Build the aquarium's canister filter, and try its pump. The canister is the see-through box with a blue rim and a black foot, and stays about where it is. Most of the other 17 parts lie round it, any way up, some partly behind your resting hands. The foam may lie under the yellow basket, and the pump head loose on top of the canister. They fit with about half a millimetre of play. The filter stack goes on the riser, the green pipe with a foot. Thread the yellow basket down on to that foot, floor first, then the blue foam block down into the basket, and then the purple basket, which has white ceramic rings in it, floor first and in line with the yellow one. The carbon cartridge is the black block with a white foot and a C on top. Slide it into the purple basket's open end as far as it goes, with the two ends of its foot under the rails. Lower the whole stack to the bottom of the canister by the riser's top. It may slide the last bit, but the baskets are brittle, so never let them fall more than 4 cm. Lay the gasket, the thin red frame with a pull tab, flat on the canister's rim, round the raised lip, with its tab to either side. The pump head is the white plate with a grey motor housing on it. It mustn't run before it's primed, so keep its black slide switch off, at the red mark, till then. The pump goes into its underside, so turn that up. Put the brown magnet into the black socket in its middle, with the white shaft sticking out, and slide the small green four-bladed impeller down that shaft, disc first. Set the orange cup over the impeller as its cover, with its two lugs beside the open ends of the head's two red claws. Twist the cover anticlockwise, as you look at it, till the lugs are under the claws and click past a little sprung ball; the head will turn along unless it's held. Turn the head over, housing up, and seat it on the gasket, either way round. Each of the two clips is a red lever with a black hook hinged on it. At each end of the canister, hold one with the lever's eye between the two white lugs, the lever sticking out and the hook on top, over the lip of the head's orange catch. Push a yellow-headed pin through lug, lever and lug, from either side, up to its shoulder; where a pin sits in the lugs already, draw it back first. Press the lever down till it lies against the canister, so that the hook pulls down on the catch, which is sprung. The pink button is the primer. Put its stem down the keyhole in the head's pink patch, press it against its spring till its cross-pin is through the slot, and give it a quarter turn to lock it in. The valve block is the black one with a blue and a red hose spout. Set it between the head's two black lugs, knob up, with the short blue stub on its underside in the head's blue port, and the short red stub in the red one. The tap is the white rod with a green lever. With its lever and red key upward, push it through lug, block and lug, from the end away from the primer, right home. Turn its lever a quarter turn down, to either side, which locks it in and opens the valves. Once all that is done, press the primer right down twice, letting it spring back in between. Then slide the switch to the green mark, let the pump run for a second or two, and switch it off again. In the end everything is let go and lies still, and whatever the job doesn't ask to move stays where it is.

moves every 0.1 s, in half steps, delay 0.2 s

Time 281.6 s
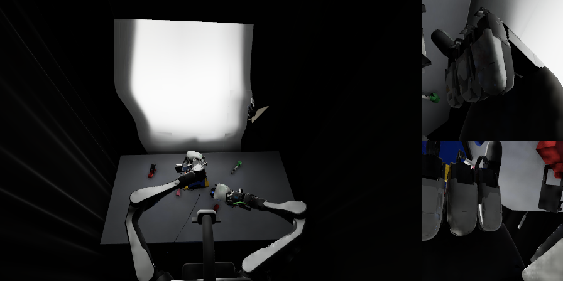C552 R526786363491599488586502449090 L479754394527596499485506599047

R500506500
hold
hold
hold
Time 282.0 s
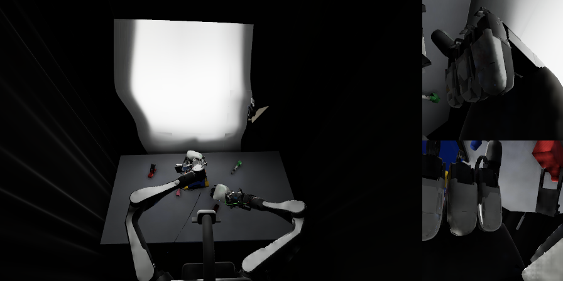C552 R526787362491599487586501449090 L479754394527596499485506599047

R489500494494500505460
R480500490487500510460
R468504483480498513460
R461506478476496515474
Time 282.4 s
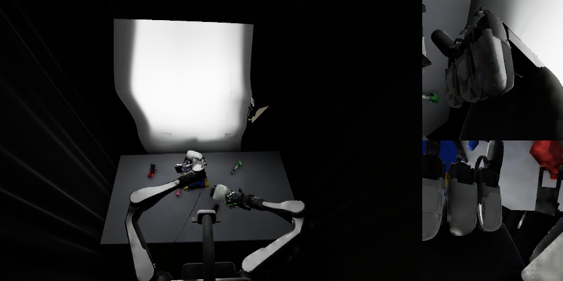C552 R525788361489598482586500449066 L479754394527596499485506599047

R473502489487496510486
R475506493491498508500
R478510489488498509500
R480512487487498508500
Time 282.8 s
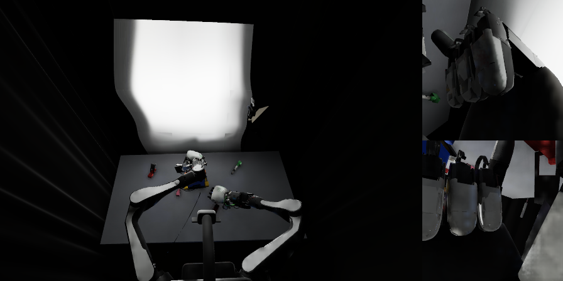C552 R520790357482593469586499449041 L479754394527596499485506599047

R484510491491498506500
R492514494
R496516495
R496516495
